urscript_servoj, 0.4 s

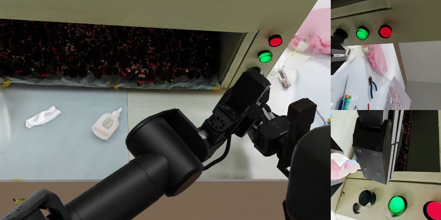R joints 6 -22 17 -94 -16 7 7, 481 -160 63, 85 40 -34, 42 -91 0, 35. L joints -25 13 -58 -89 25 14 8, 472 -161 148, 65 -71 -26, -74 -68 0, 4. Camera 2 204 872, 49 -19 -85, -7 -98 18
servoj([0.0974, -0.3844, 0.2972, -1.6328, -0.2876, 0.1196, 0.1230]) # right
rq_move(172) # right
servoj([-0.4322, 0.2341, -1.0093, -1.5496, 0.4399, 0.2500, 0.1331]) # left
rq_move(245) # left

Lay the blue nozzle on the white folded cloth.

servoj([0.1007, -0.3891, 0.2903, -1.6242, -0.2885, 0.1458, 0.1120]) # right
rq_move(255) # right
servoj([-0.4649, 0.2498, -1.0282, -1.6085, 0.4791, 0.2534, 0.1608]) # left
rq_move(255) # left
